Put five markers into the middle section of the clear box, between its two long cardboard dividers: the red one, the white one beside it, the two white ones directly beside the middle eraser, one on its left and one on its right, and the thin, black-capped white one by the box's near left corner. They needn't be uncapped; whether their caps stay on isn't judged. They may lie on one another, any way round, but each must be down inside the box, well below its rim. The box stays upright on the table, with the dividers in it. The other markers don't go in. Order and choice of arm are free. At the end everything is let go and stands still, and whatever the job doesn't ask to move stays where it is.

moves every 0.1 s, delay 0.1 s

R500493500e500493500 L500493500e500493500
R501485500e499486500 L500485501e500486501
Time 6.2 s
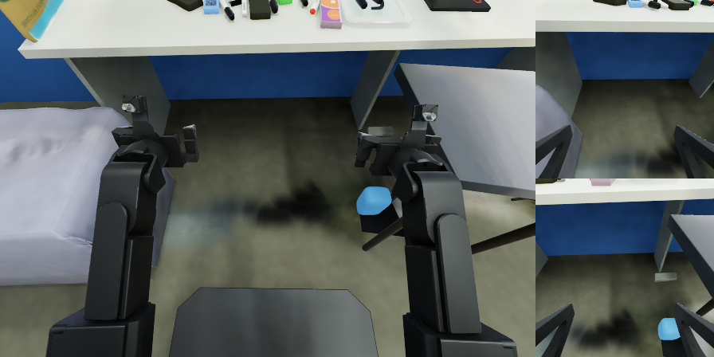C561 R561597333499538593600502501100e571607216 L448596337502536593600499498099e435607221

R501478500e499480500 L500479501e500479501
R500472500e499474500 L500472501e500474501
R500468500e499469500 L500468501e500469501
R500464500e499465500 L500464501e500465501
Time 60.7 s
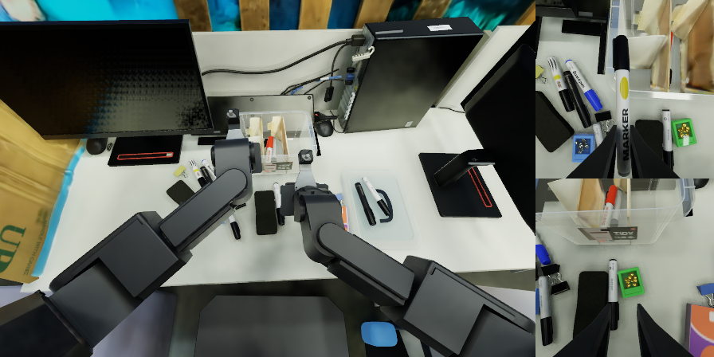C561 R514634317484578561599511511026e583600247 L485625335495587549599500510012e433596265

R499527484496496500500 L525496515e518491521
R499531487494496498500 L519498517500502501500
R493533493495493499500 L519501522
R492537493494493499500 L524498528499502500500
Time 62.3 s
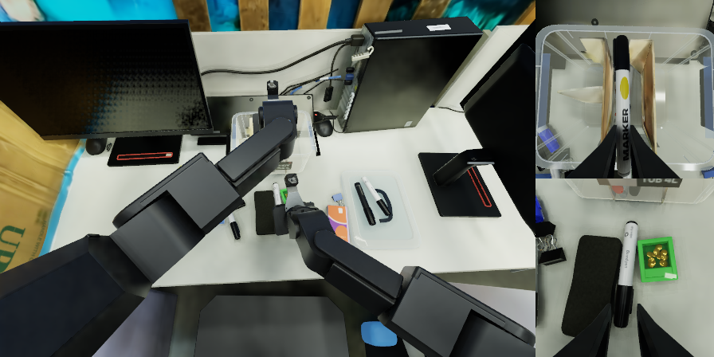C561 R510652312477583551597514522026e582601245 L504625357497588547600500506012e452586283

L504496503
L503496501e498495504
L503497501
L501494503
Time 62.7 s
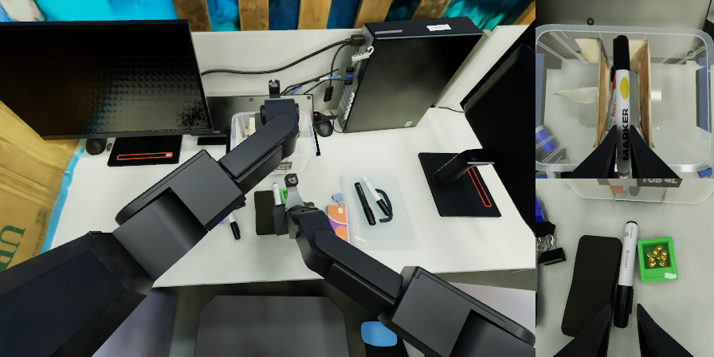C561 R510652312477583551597514522026e582601245 L505625358498588547600499506012e453585284

L500496502
L500498500
L501498500
L500498500
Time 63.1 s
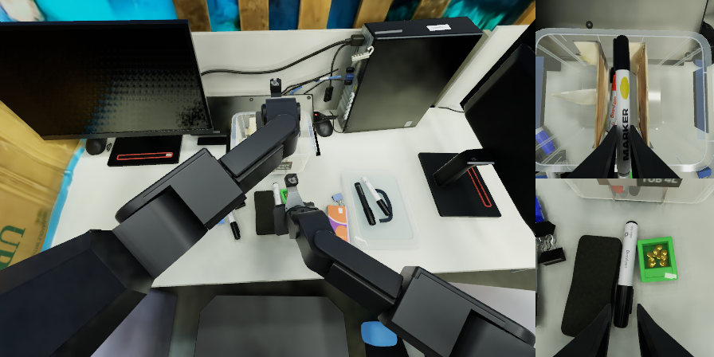C561 R510652312477583551597514522026e582601245 L505625358498588547600499506012e453585285

L500498501
L499498501
hold
hold
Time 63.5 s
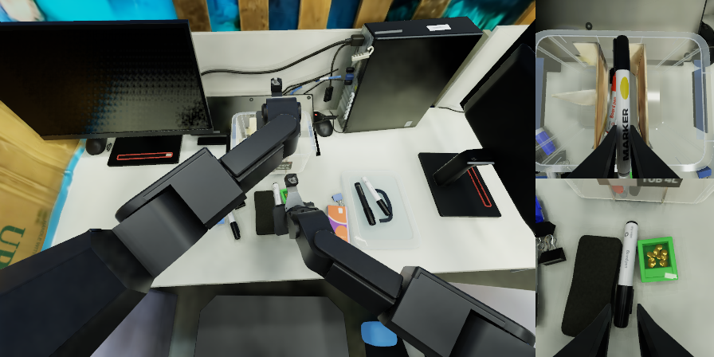C561 R510652312477583551597514522026e582601245 L505625358498588547600499505012e453584285

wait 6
R500503498 L500508500496501500500
R500508497 L500517499492501500500
R500512497 L498526500489499500500
R501514496499500499500 L499531500487499499500
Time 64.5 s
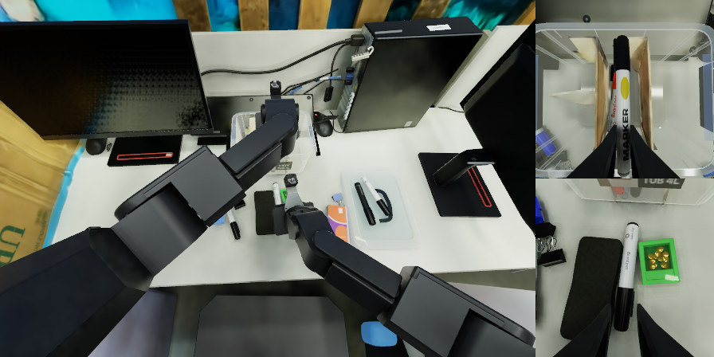C561 R510654312476582552596514523026e581602245 L504631358498592540600501504012e454583286

R502513495 L503529500486499499500
R503511495 L502526501487499499500
R502510495 L502523501488499499500
R502509495 L501524499489498500500
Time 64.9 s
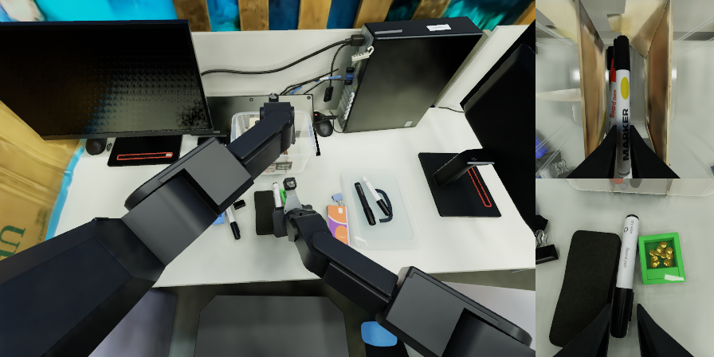C561 R510657312476582552596513523026e581602244 L504641358499597524600501504012e458580289

R502509495 L503522498490498499500
R503509496 L504519497490499499500
R503507497 L503512496494499500500
R503504497 L502506496497499500500
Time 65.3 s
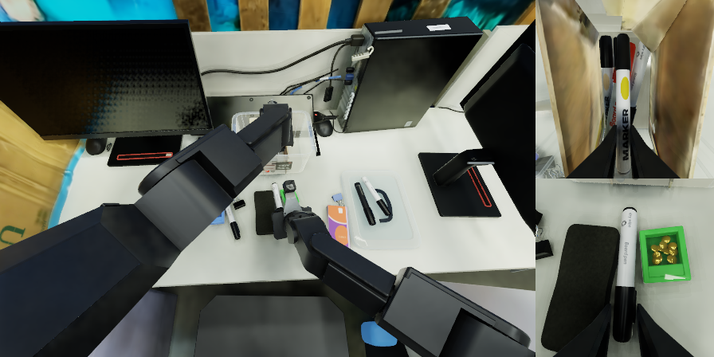C561 R510660312476582551596513523026e580602244 L503648359498599514600502505012e463576292

R502502497499501500495 L505503495498500499514
R501501497499501500495 L506501496499500499507
R502501497499501500493 L506501496
R501501497500501500495 L507500496
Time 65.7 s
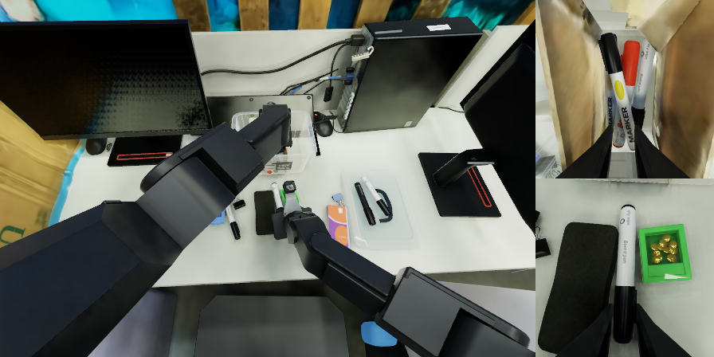C561 R510660312476583551596513523023e580602244 L503648359498599514600502505020e464575293

R502501498500500500495 L506500496
R501501497499500499507 L505499498
R502500499 L502500499e500496502
R501492499 L501494499502500500500
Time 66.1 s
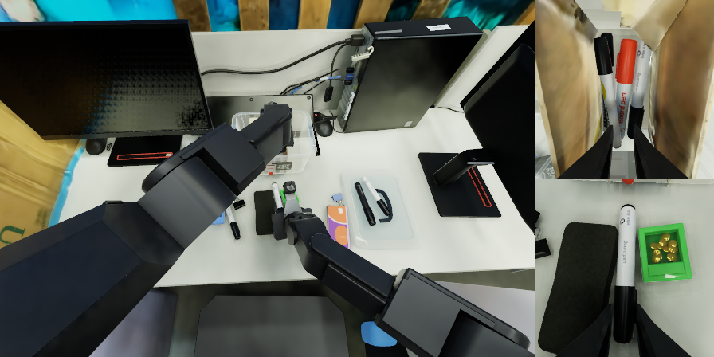C561 R510660311477582552597513522023e580602244 L505648358501599513600499506019e464576292

R501484499 L497487502507501502500
R500475501 L500476504512501500500
R498468503504500500500 L497474500514501500500
R500467503505501499500 L500468494517501500500
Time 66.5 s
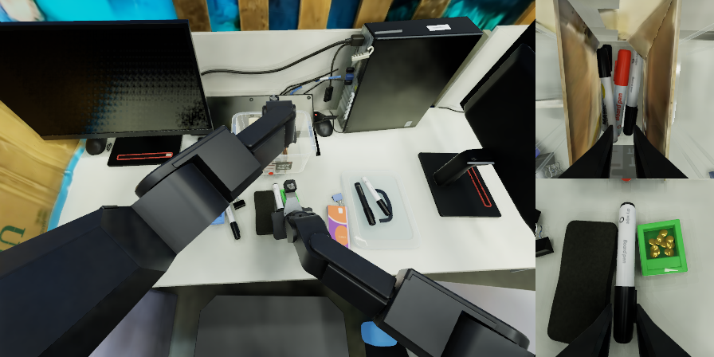C561 R510655310479584550597513520023e580602244 L505640360498596526600501506019e459579290

R501468502504501498500 L503462490518502500500
R500470502504501498500 L501467480516504498500
R499471503505501498500e501498502 L492473474514505499500
R500476503504500499500 L487483475510504499500
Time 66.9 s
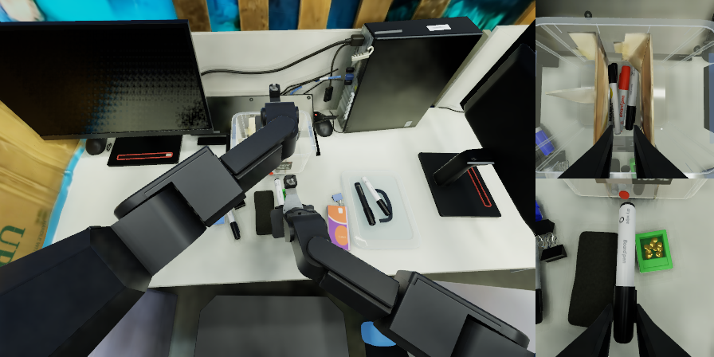C561 R511647309485584552598507517023e580602244 L503627355497587548600500505019e449585284

R498476503503501500500 L481491476507504499540
R500475504504501499500 L476494477506505499540
R496474503505500500500 L470499476505505500528
R496473503504500499500 L468501475505505500508
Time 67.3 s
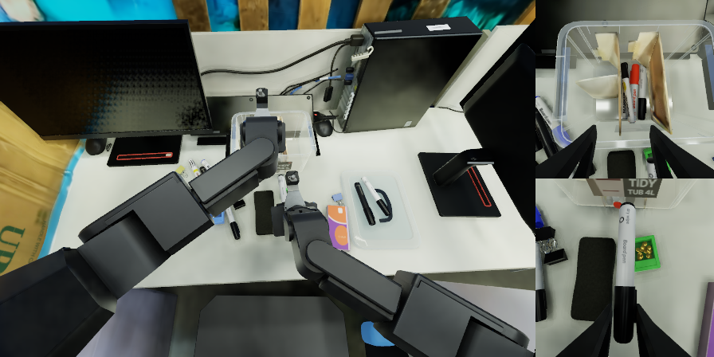C561 R512642308488584553599505514023e580602244 L493624348500583556600499501058e436589276

R497472505504501499500 L471498474506506500500
R495471508505500500500 L471498474505505499500
R494469511505501500500 L470498474505505499500
R493467514505501499500 L469497475505505499500
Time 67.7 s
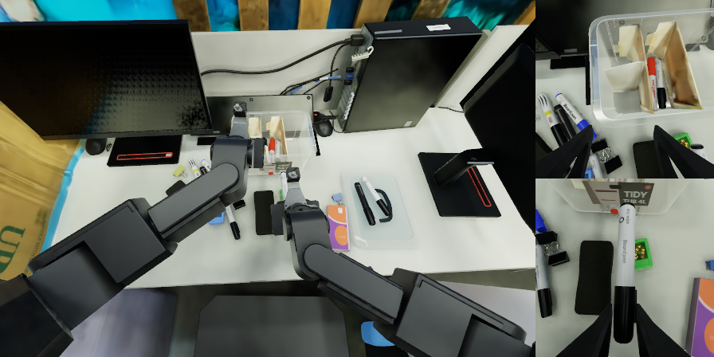C561 R513636307494584554599501510023e579602247 L482623340504577564600500493058e421591266

R490465516505501499500 L469498475504504499500
R489469525504501500500 L468498475504504499500
R488476533503500501500 L469498474504505499500
R492479538503501500500 L468497475504504500500
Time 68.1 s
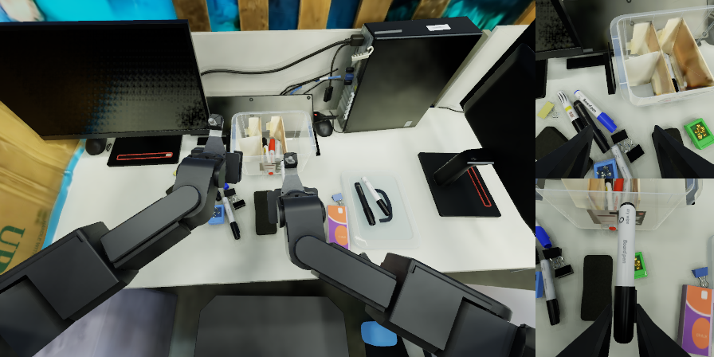C561 R510628314495583556600500509023e576600254 L471622332510571570599500486058e408589255

R496487542501502499500 L480499483
R496492545 L494499491
R496492547500502499500 L502499497
R496491547 L502500497
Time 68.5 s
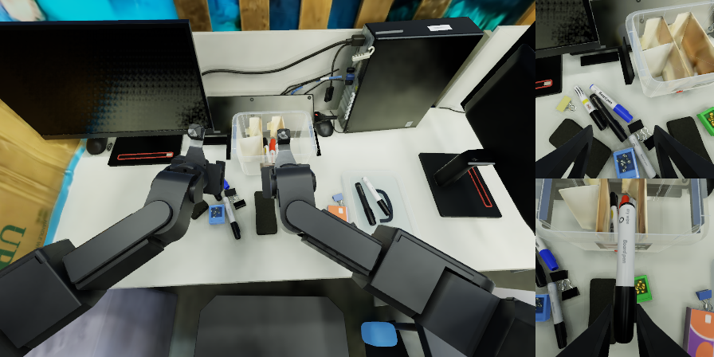C561 R508627327496585553600499508023e571596264 L465621329509570571599502485058e402587249

R497491548500502499500 L501500497
R498492544 L501500497
R499492532e489490516 L500500498
R499492526500501500500
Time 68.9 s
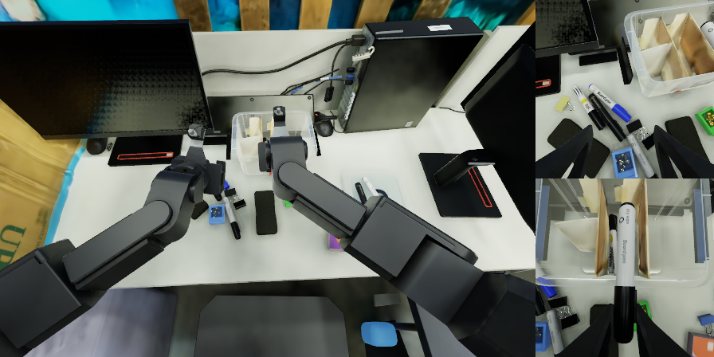C561 R507626341498586552600499506023e567593271 L465621329510570571599501485058e402587249

R498493523
R498490527
R499488525
R499490520501501500500
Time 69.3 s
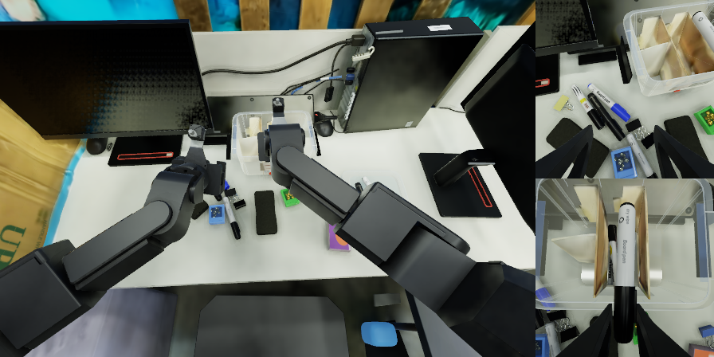C561 R506627347498586550600499506023e564591275 L466622328511570571599501485058e402587249

R499491516
R498490517
R497489516
R498490516
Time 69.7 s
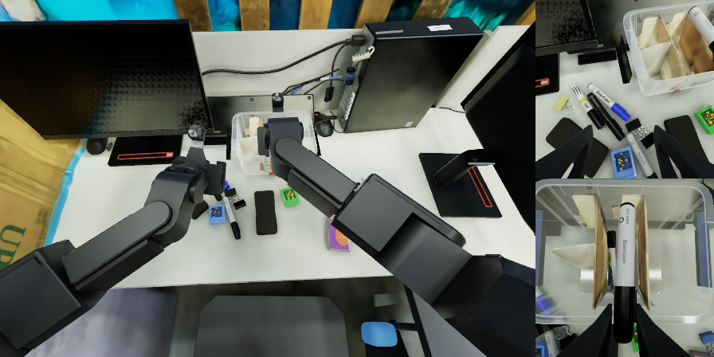C561 R506627350498587549600499506023e563589277 L466622328511570571599501485058e402587249

R498489516
R499489513
R499489510
R498489509
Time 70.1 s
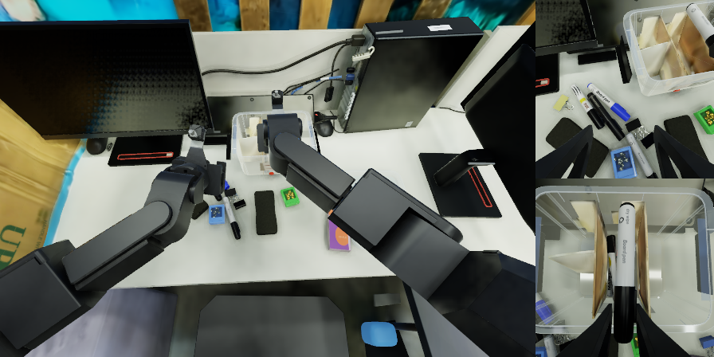C561 R506627351499587549600499505023e562588278 L466622328511570571599500485058e402587249

R498489509
R499490507
R499494503
R500498500
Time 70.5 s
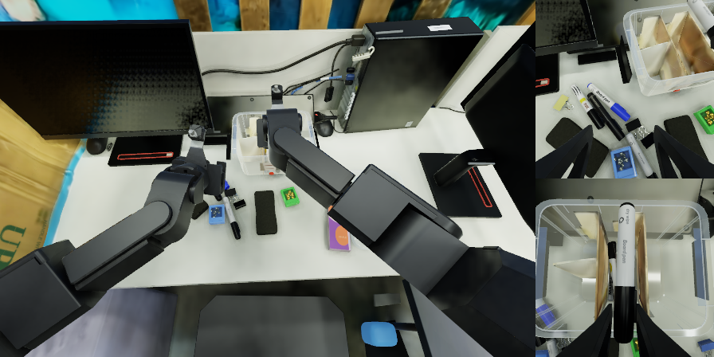C561 R506625354498586551600499505023e562588279 L466622328511570571599500485058e402587249

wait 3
R500505500496500500500
R499511501493500499500
R500517505490501498500
R500521505488501499500
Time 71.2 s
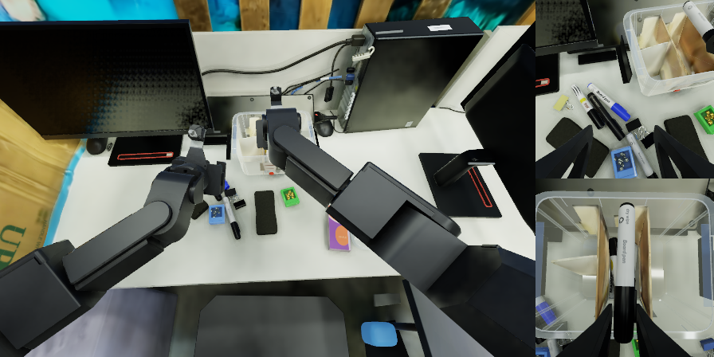C561 R505629354497590544600500506023e560586281 L466622328511570571599501485058e402587249

R502522505488502498500
R504523503488502498500
R503521502489501498500
R503518502490501498500
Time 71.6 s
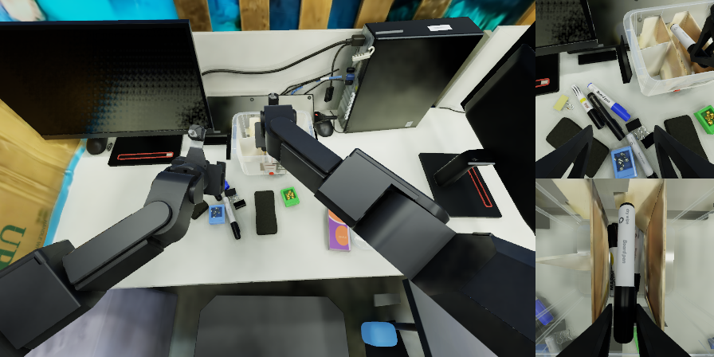C561 R504637355498596530600500506023e555583285 L466622328511570571599501485058e401587249

R503516502490501498500e490484514
R504515502490501498500e489483515
R506512503493500496500
R504512500493501497500
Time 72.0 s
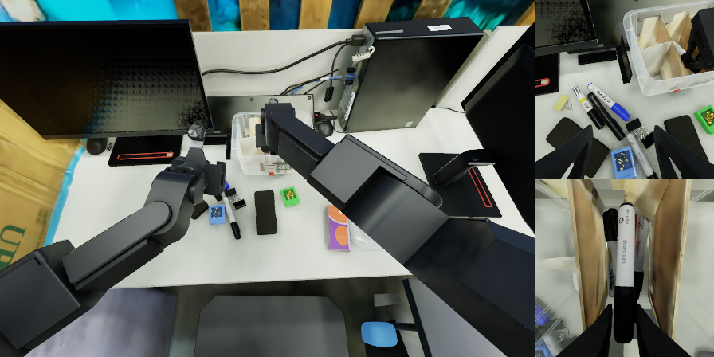C561 R505642356499599517600501505023e552579289 L466622328511570571599501485058e401587249

R501509498495500498500
R502503500
R504501500499500499514
R503501500499500499506
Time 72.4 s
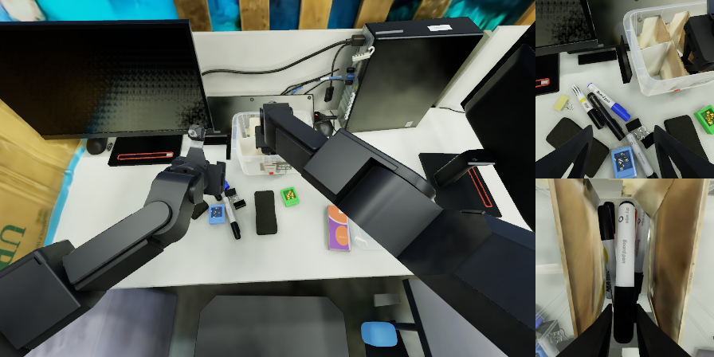C561 R504644355499599513600500505027e550577290 L466622328511570571599501485058e401587249

R503501500
R503500500
hold
R501498501
